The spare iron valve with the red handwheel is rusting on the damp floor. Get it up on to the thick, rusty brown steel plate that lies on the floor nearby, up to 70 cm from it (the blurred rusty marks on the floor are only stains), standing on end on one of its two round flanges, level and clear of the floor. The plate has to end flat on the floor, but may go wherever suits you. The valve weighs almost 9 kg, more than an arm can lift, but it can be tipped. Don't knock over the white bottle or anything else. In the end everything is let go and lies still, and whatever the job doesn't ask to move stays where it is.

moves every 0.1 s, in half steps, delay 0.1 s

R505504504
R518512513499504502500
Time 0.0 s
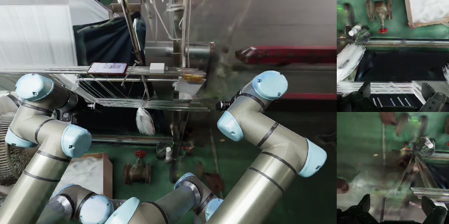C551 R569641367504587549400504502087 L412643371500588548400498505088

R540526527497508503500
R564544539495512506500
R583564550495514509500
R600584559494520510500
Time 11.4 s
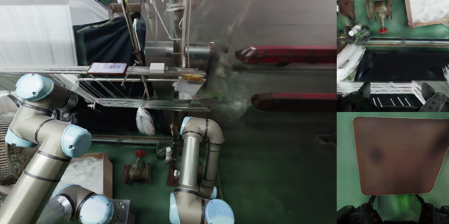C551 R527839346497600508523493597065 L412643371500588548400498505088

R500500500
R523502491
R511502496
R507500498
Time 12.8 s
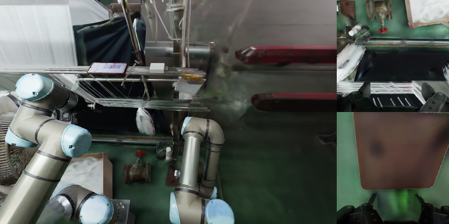C551 R527840347496600508520493598065 L412643371500588548400498505088

R490500505
R492500503
R492500503
R493498505
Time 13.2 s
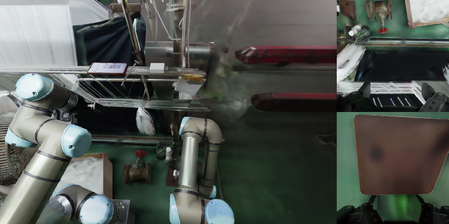C551 R525840347496600508519493598065 L412643371500588548400498505088

R493498505
R490498505500498500500
R488500505500496503500
R484500507500494503500
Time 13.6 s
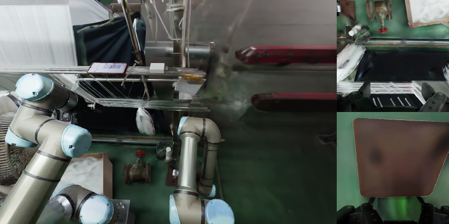C551 R524839348496600508519493598065 L412643371500588548400498505088

R481498507502494504500
R478498507500494503500
R474498506500496506500
R469498508500496506500
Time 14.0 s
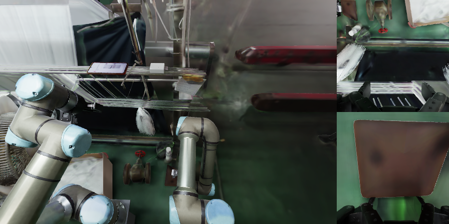C551 R521839349494600507515494599065 L412643371500588548400498505088

R465498507503496505500
R464496506502496504500
R473498503
R475498505499498504500
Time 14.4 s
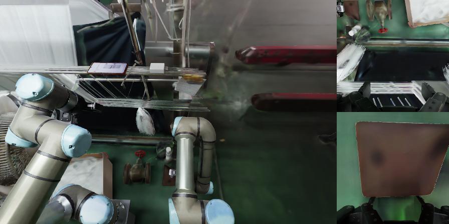C551 R516838349492599508514493599065 L412643371500588548400498505088

R475498505502498504500
R472498505502496504500
R476498506502496504500
R478500507500494506500
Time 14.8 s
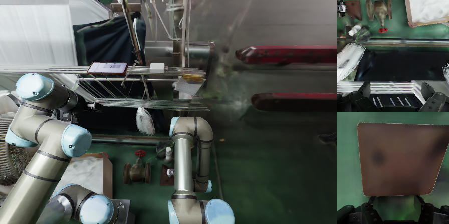C551 R512838350490599508513493599065 L412643371500588548400498505088

R477498509500494506500
R481498510500494503500
R484498510502494501500
R485500511502492501500
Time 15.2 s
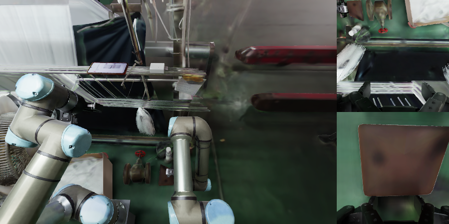C551 R508838351488599507509494599065 L412643371500588548400498505088

R487500512500492503500
R487500512500492503500
R489498509500492503500
R489498509503494503500
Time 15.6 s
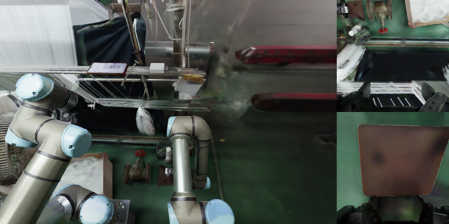C551 R507838352486599507505494600065 L412643371500588548400498505088

R489500509500494503500
R491500508
R492500503
R490500502
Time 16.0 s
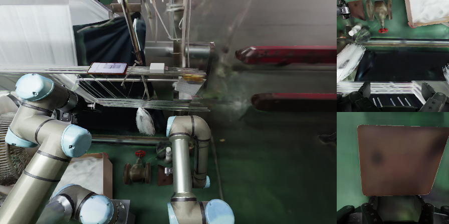C551 R505838353485599506502494600065 L412643371500588548400498505088

R490500502
R490500502
R493500502
R492500503
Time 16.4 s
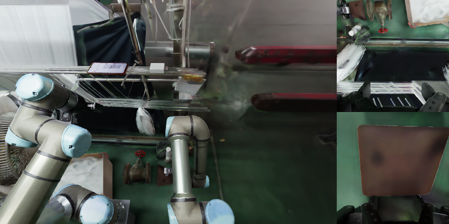C551 R504838353485599506502494600065 L412643371500588548400498505088

R492500503502498501500
R490500502
R490500502
R492500501
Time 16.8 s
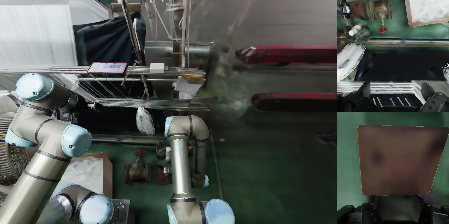C551 R503838354485599507501493600065 L412643371500588548400498505088

R492500501
R493500502
R492500501
R495500503
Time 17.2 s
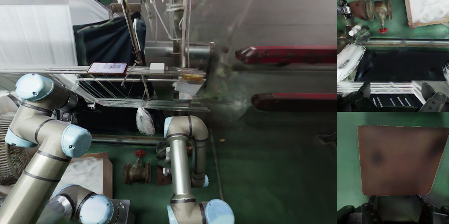C551 R502838354485599507501493600065 L412643371500588548400498505088

R496500502
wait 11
R496500502
R493500502
R490500502
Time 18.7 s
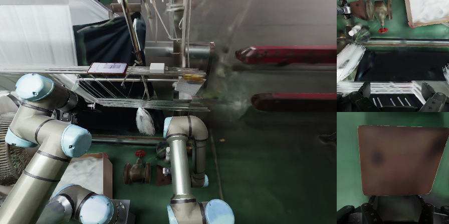C551 R502838353485599507501493600065 L412643371500588548400498505088

R490500502
R493500502
R496500502
R506498500
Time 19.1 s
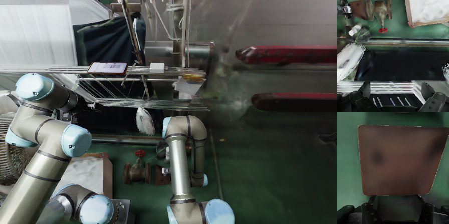C551 R501838353485599507501493600065 L412643371500588548400498505088

R514496496
R519492487504498501500
R515492479510496501500
R512490471513496500500
R511490472511496499500
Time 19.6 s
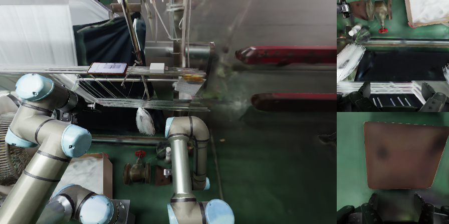C551 R504836351484598511500489599065 L412643371500588548400498505088

R505488473510496498500
R499488473510494498500
R495486472510494495500
R496486470510494495500
